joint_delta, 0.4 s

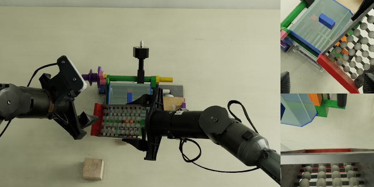R joints 38 82 -45 71 32 71, 227 2 190, 21 78 -59, -97 10 -21, 80. L joints -24 73 -58 -27 54 44, 249 109 236, 29 -50 -82, -82 -57 5, 77. Camera 3 2 849, 42 -3 -91, 0 -100 4

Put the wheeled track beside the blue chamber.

R497497503502504503459 L503532512437516744519
